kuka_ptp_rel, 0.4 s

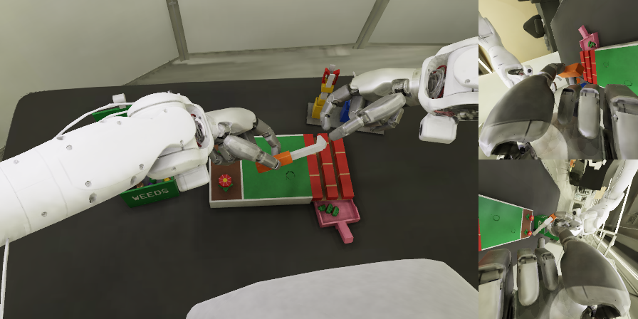R joints 102 -46 -18 78 -29 36 -9, 488 -99 241, -46 70 -54, -80 -7 59, 27, tips -49 -73 197, -46 -106 197, -28 -73 100, -8 -77 94, 10 -85 84. L joints 105 -40 -25 93 -23 11 -15, 450 -4 208, -40 -70 -58, 84 -3 -55, 16, tips -46 81 192, -46 105 190, -28 77 99, -7 79 94, 11 86 83. Camera 174 71 766, 45 -2 -89, -4 -100 0

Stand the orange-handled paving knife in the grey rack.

R: PTP_REL {A1 -2.47, A2 0.21, A3 3.55, A4 -0.80, A5 -2.53, A6 2.05, A7 0.49}
R: GRIP(28.3)
L: GRIP(0.0)
